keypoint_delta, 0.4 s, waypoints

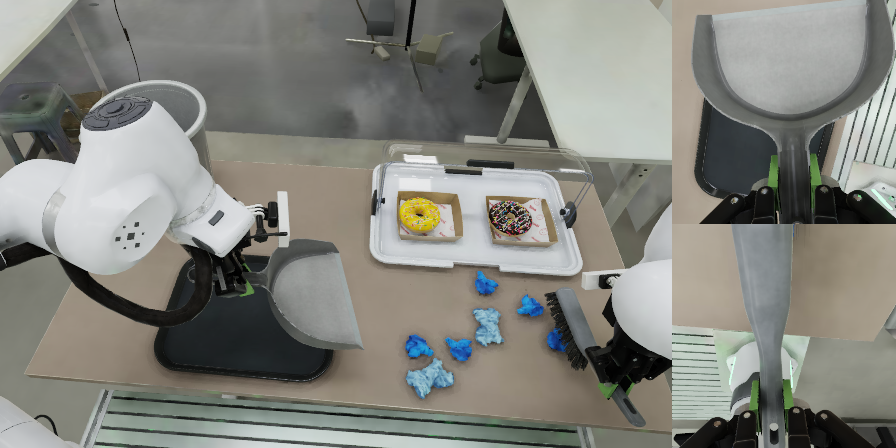R 435 699 224, 1 95 -30, 100 1 5, 21. L -146 611 362, 21 98 1, 20 -3 -98, 27. Camera 823, 0 79 62, 100 0 0

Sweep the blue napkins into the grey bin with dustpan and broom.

R535505497522500502480500500 L529547471506498529519495478
